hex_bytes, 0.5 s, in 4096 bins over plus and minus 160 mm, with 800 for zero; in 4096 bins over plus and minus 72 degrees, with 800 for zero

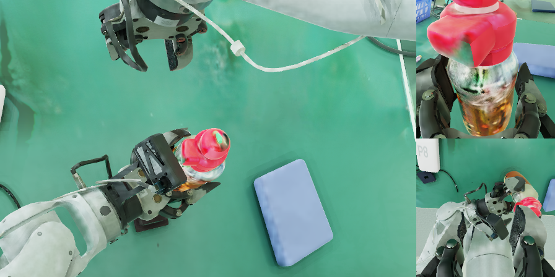R 116 548 266, 2 100 0, 98 -2 19, 56. L 242 727 194, 84 3 55, 55 1 -84, 73. Camera 852, 32 90 28, 94 -33 0

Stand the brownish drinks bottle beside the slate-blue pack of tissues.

7FC7FB80180080180088D7EEB2E96277D8017FCB7F
